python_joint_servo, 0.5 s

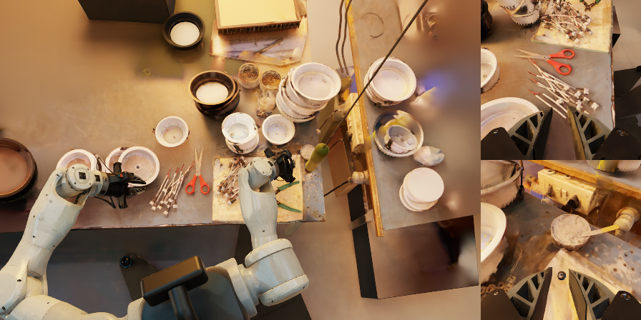R joints -94 -90 105 -101 42 25 -73, 335 -451 17, 18 -69 -70, -97 -26 1, 18. L joints 22 -44 -8 -85 -28 16 -63, 417 65 128, -11 -60 -79, -98 18 0, 17. Camera 5 -115 1377, 28 -12 -95, -39 -92 0
right.servo_j([-1.644, -1.572, 1.832, -1.765, 0.741, 0.435, -1.271])
right.gripper.move(0.018)
left.servo_j([0.388, -0.768, -0.138, -1.488, -0.487, 0.279, -1.098])
left.gripper.move(0.017)

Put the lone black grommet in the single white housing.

right.servo_j([-1.633, -1.599, 1.862, -1.733, 0.700, 0.435, -1.224])
right.gripper.move(0.017)
left.gripper.move(0.018)
